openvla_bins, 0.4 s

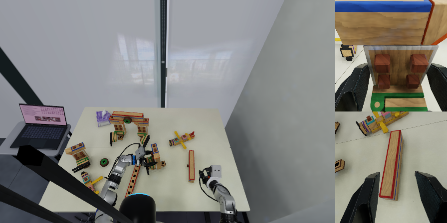R 195 326 872, -24 -24 94, 94 17 28, 41. L -77 266 934, 94 -2 35, 28 66 -70, 63. Camera 1000, 2 -68 -73

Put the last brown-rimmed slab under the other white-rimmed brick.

147 131 123 125 157 123 128 127 129 129 128 128 130 69
